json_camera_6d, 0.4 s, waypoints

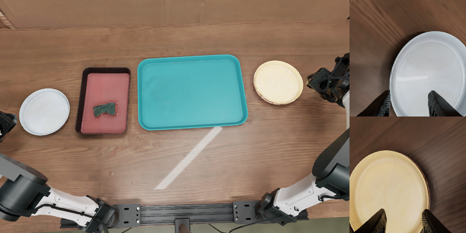R 470 -119 865, -5 -27 96, 81 55 19, 34. L -548 15 843, -7 -27 96, 69 -71 -15, 35. Camera 907, 0 -33 -94
{"right": {"position": [0.470, -0.119, 0.865], "rotation": [0.580, -0.791, -0.195, 0.814, 0.548, 0.195], "gripper": 0.034}, "left": {"position": [-0.548, 0.015, 0.843], "rotation": [-0.723, -0.648, -0.240, 0.687, -0.711, -0.151], "gripper": 0.035}}

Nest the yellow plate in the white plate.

{"done": true}
